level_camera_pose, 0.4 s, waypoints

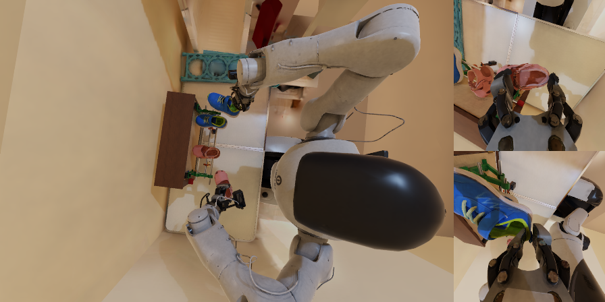R 61 797 234, -11 98 -17, 98 14 16, 12. L 0 852 -162, 39 87 30, 25 22 -94, 68. Camera 1189, 0 100 4, 100 0 0
R515699309489598483598514516012 L500713209539587530525522406068

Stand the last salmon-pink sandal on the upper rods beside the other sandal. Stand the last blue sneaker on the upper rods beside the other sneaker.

R505695286502598482595504532000 L495709221524584548564524427038
